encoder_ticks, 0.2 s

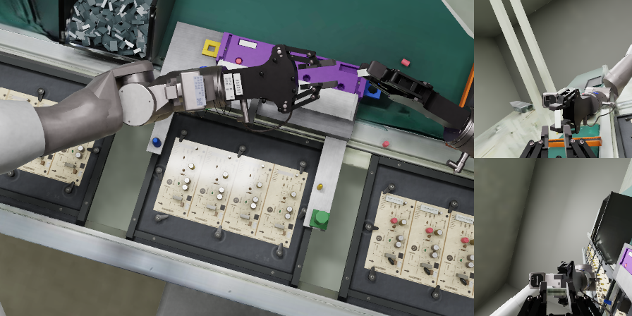R joints 38 45 -65 -75 112 33 55, 438 -39 184, 15 95 28, 27 23 -94, 25. L joints -52 48 95 -86 -40 -55 -6, 419 15 183, 27 -92 28, -87 -36 -34, 19. Camera 141 45 854, 20 8 -98, 27 -96 -2
2485,2557,1310,1192,3324,2429,2671,25,1457,2592,3128,1069,1593,1427,1977,19

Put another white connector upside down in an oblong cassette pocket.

2477,2543,1313,1197,3338,2427,2680,19,1470,2593,3109,1069,1594,1432,1965,20
